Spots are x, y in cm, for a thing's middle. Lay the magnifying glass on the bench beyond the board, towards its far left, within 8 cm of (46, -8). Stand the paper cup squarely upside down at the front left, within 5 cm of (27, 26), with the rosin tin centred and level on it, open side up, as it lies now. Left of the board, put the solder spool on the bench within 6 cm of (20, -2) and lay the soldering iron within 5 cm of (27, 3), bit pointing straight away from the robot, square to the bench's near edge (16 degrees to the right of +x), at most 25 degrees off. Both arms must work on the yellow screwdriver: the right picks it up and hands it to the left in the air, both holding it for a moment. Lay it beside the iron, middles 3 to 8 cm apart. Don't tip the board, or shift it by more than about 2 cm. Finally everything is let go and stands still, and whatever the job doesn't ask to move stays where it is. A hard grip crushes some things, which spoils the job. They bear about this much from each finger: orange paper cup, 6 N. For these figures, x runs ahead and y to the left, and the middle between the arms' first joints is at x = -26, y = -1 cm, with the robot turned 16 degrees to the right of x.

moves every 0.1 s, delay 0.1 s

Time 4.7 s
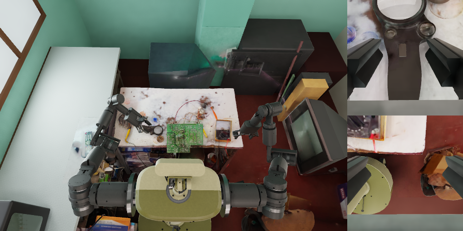C561 R611811385500600500600500500079e636774341 L459840415560578484474500403042e398763359

L500500500500500500460
L500500500500500500463
L500500500500500500463
L500500500500500500463
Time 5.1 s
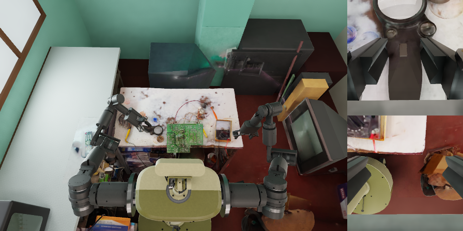C561 R611811385500600500600500500079e636774341 L459840415560578484475500403038e398763359

L500489500
L500478500
L500466500
L500460500
L499457500
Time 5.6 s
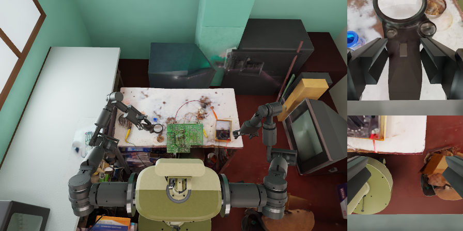C561 R611811385500600500600500500079e636774341 L459828415560578484475499403038e396762359

L499456500
L500456500
L500456501
L500456501
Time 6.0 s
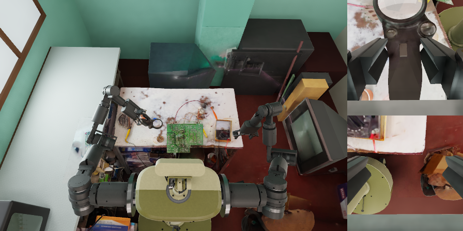C561 R611811385500600500600500500079e636774341 L459809415560578484474499403038e395757361

L500456501
L500474500
L500493500
hold
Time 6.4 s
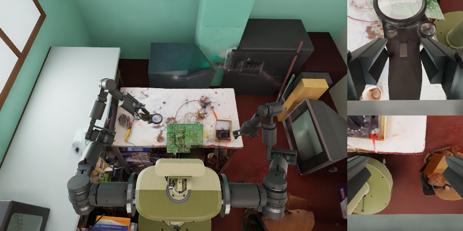C561 R611811385500600500600500500079e636774341 L459797415560578484474500403038e394752364

hold
hold
L502502505500497501490e502502500
L507511517500490501490e507505499
L512522531499483501490e513510498
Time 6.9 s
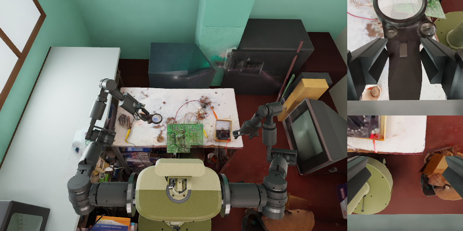C561 R611811385500600500600500500079e636774341 L460800418560579488481499402038e396753363

L515531543498476502490e520513497
L516537552498471503490e524516496
L514542555499468502490e527518493
L511543553501468501490e528521491
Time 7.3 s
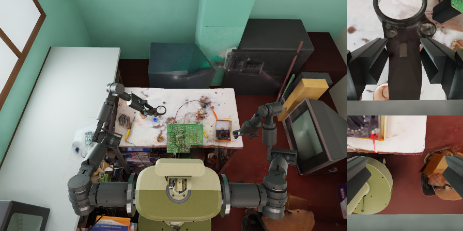C561 R611811385500600500600500500079e636774341 L466814440558581511524497403038e405759361

L509542548501470501490e529520489
L508537542502472500490e528516490
L507530535503476499490e526515489
L507525526503481499490e522511490
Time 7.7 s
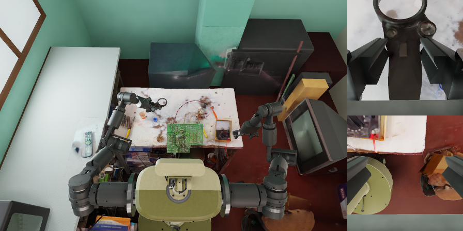C561 R611811385500600500600500500079e636774341 L469831458548580536562498421038e416766357

L506517518503487499490e516508493
L504509510502493499490e510504495
L501504503e504501498
hold
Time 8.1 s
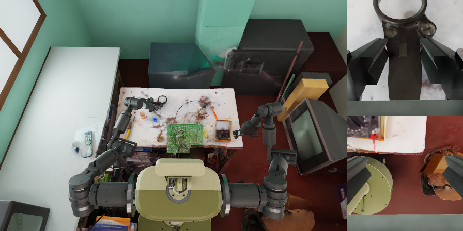C561 R611811385500600500600500500079e636774341 L470835463544579544571499430038e421769355

hold
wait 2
L501506500
L501512500
L500509500
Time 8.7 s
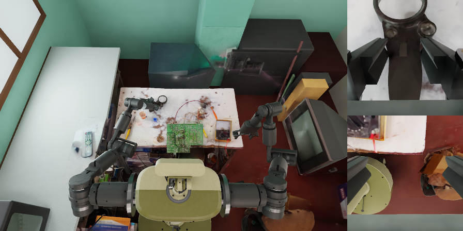C561 R611811385500600500600500500079e636774341 L471837463543578544572500430038e421769355

L500505501e491499503
L500504501e490499503
L499502500500501501517
L500500499500501501517
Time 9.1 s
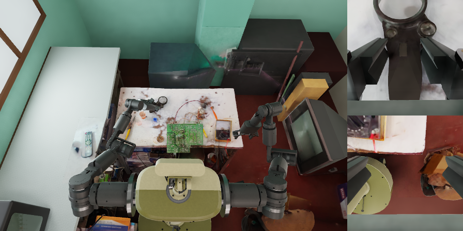C561 R611811385500600500600500500079e636774341 L471839463544579544571500430038e419769355

L500501499500500500516
L500500500500500500508
hold
hold
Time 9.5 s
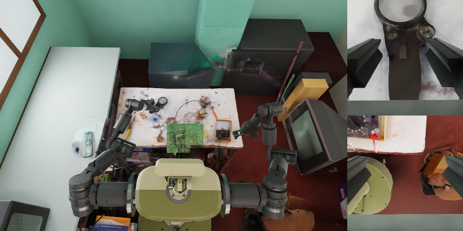C561 R611811385500600500600500500079e636774341 L471839463544579544571500430052e419768356

hold
L500488500
L500476500
L500465501500500500495
L500458500500500500495
L500454501501500500490e488490508
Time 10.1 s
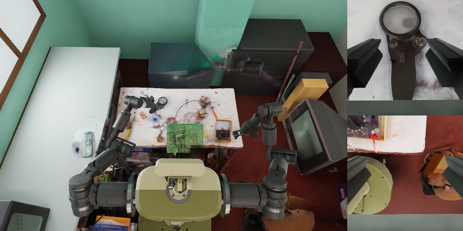C561 R611811385500600500600500500079e636774341 L471826462544579543571499430048e418767357

L500456500500500500494e486487510
L499475500
L500492501
hold
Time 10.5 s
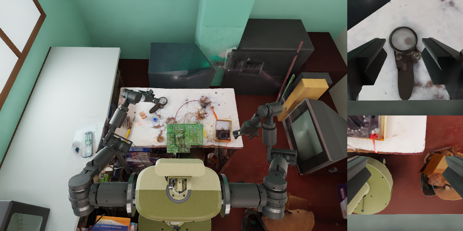C561 R611811385500600500600500500079e636774341 L471814463544578544571500430042e415763359

hold
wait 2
L496503497499499500500e498503498
L486509487496496501500e493509496
L472516475492493503500e487516492
